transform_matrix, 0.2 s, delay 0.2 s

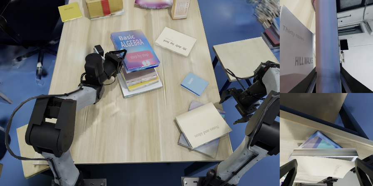R 279 -359 71, -13 34 -93, -93 -38 -1, 97. L 513 75 166, 81 -55 -19, 7 -23 97, 30. Camera -35 9 842, 47 0 -88, -2 -100 -1
right matrix: 0.353 -0.926 -0.132 0.279 -0.860 -0.377 0.343 -0.359 -0.368 -0.008 -0.930 0.071; gripper: 0.097
left matrix: 0.578 0.072 0.813 0.513 0.803 -0.232 -0.549 0.075 0.149 0.970 -0.192 0.166; gripper: 0.030

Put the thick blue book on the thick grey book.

right matrix: 0.354 -0.926 -0.131 0.279 -0.860 -0.377 0.343 -0.359 -0.367 -0.009 -0.930 0.071; gripper: 0.098
left matrix: 0.645 0.048 0.763 0.508 0.750 -0.235 -0.619 0.068 0.149 0.971 -0.187 0.130; gripper: 0.000
